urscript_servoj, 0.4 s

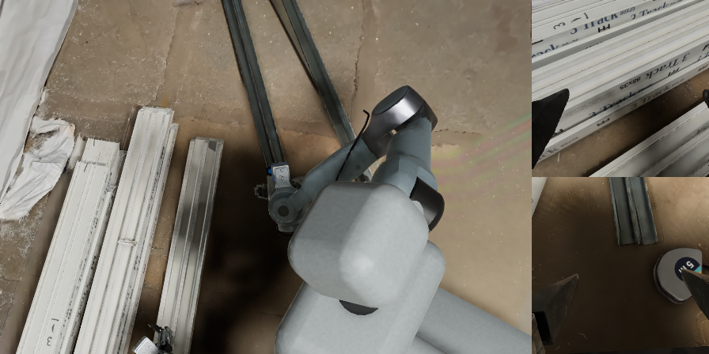R joints -39 36 -46 101 106 32 71, 348 -373 116, 34 -46 -82, -80 -61 1, 86. L joints 92 -76 -28 -115 -10 29 2, 422 204 228, 81 -13 -57, -16 -99 0, 101. Camera -6 314 1836, 21 -36 -91, -87 -49 0
servoj([-0.6799, 0.6247, -0.8102, 1.7700, 1.8483, 0.5622, 1.2470]) # right
rq_move(39) # right
servoj([1.6004, -1.3311, -0.4915, -2.0098, -0.1663, 0.5130, 0.0302]) # left
rq_move(0) # left

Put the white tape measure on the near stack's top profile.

servoj([-0.7842, 0.6076, -0.7489, 1.7125, 1.8868, 0.6242, 1.1691]) # right
rq_move(37) # right
